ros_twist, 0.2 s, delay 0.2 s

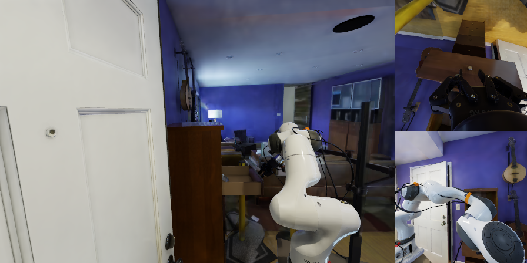R 674 203 -422, -14 67 -73, -91 -37 -17, 50. Camera -611 124 108, 89 43 -14, 43 -90 -4

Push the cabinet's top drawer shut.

twist: {linear: {x: -0.034, y: 0.089, z: 0.003}, angular: {x: 0.00, y: 0.00, z: 0.00}}
gripper: {position: 0.050}
